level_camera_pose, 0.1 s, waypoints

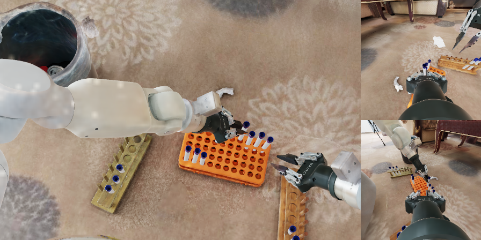R 226 1004 310, -53 71 46, 65 -1 76, 24. L 165 1088 419, 69 72 12, 16 1 -99, 12. Camera 1212, 0 92 38, 100 0 0
R556751327447571546565499576024 L541772355569572512516501401012

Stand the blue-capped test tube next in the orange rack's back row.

R557751327447571546565499576025 L542772355569572512516501401000
